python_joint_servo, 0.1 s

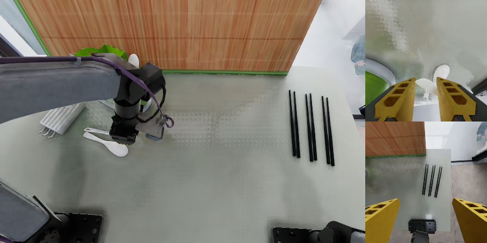R joints -13 78 97 -83 -7 -11, 277 -351 312, 45 2 -89, 0 -100 -3, 93. L joints -33 108 70 -63 -10 59, 255 181 46, -6 26 -96, -100 4 7, 34. Camera 61 -4 543, 43 5 -90, 6 -100 -3
right.servo_j([-0.224, 1.354, 1.690, -1.454, -0.120, -0.183])
right.gripper.move(0.093)
left.servo_j([-0.572, 1.880, 1.214, -1.098, -0.182, 1.028])
left.gripper.move(0.034)

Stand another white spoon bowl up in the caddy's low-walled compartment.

left.servo_j([-0.587, 1.833, 1.238, -1.152, -0.182, 1.027])
left.gripper.move(0.016)
